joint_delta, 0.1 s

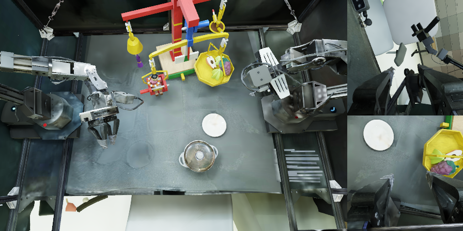R joints -8 -46 45 0 65 -30, 28 -255 219, 5 42 -91, 91 35 21, 52. L joints 11 -13 49 -75 74 51, -151 197 210, -91 -24 -35, -40 22 89, 37. Camera -257 -3 828, 29 0 -96, -2 -100 0

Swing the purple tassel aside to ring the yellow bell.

R500500500500500500499 L592480562517521590499
